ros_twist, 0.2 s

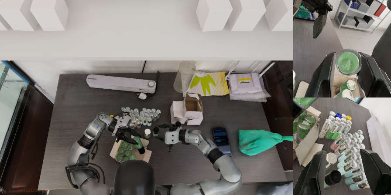R 271 -75 190, 24 88 -42, 90 -5 43, 42. L 228 16 220, -44 -87 -23, -86 33 39, 29. Camera 53 -16 1038, 42 -1 -91, 0 -100 1

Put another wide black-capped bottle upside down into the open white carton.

right_twist: {linear: {x: 0.040, y: 0.003, z: -0.040}, angular: {x: -0.37, y: 0.52, z: -0.09}}
right_gripper: {position: 0.042}
left_twist: {linear: {x: -0.046, y: -0.007, z: -0.012}, angular: {x: 0.27, y: -0.58, z: -0.25}}
left_gripper: {position: 0.000}
